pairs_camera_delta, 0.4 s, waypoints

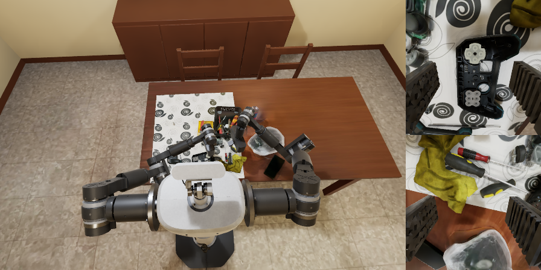R 205 73 1379, 1 49 87, -26 -84 47, 61. L 35 98 1422, 6 48 87, 31 82 -48, 60. Camera 1382, -1 -49 -87

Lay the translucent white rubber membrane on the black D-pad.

R: position x=+2 y=-2 z=+0 rotation rx=-0.1 ry=-0.1 rz=-0.3 grip=-1 | L: position x=+0 y=-5 z=-9 rotation rx=+0.0 ry=+0.2 rz=+0.3 grip=-1
